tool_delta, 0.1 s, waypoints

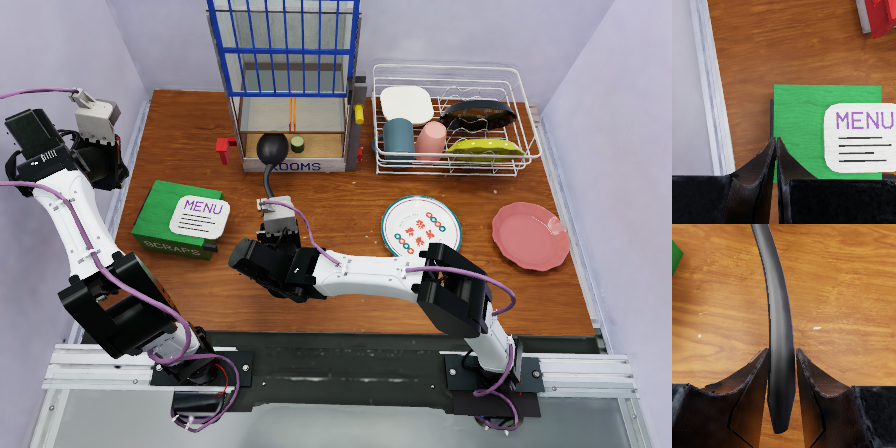R -75 840 426, -11 46 88, 99 -6 15, 21. L -391 718 510, 14 64 76, 98 0 -18, 0. Camera 934, 4 87 48, 100 -5 0

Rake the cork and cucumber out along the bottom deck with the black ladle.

R508506436507497498479 L500501500501499500500
